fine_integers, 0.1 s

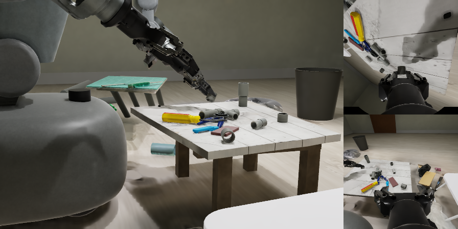R 295 -337 389, 78 22 -59, 25 -97 -3, 97. L 503 52 267, 59 -52 -62, 25 85 -47, 28. Camera 46 -1171 459, 25 95 -19, 97 -26 0
29531,-33711,38945,-26619,-3203,-13430,9660,50288,5214,26665,931,23456,-7184,2751

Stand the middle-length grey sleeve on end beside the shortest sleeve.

29531,-33711,38945,-26619,-3203,-13430,9660,54903,612,26768,3524,21493,-6306,2078
